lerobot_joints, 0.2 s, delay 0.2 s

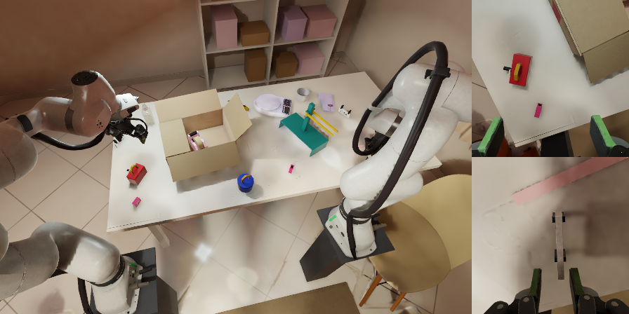R joints -9 1 -34 -157 6 157 -26, 282 -748 69, 1 3 -100, -35 -94 -3, 29. L joints -34 -30 13 -146 8 126 -4, 404 333 316, 16 -5 -99, -34 -94 -1, 85. Camera -306 84 1084, 57 -13 -81, -23 -97 0
{"right_j1.pos": -8.8, "right_j2.pos": 1.0, "right_j3.pos": -34.4, "right_j4.pos": -157.3, "right_j5.pos": 6.0, "right_j6.pos": 157.0, "right_j7.pos": -26.1, "right_grip.pos": 34, "left_j1.pos": -33.6, "left_j2.pos": -29.7, "left_j3.pos": 12.5, "left_j4.pos": -145.6, "left_j5.pos": 8.4, "left_j6.pos": 125.9, "left_j7.pos": -4.4, "left_grip.pos": 100}

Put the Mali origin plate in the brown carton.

{"right_j1.pos": -9.0, "right_j2.pos": 7.2, "right_j3.pos": -32.1, "right_j4.pos": -156.4, "right_j5.pos": 12.7, "right_j6.pos": 161.9, "right_j7.pos": -31.4, "right_grip.pos": 35, "left_j1.pos": -33.6, "left_j2.pos": -29.8, "left_j3.pos": 12.5, "left_j4.pos": -145.8, "left_j5.pos": 8.4, "left_j6.pos": 125.9, "left_j7.pos": -4.4, "left_grip.pos": 100}
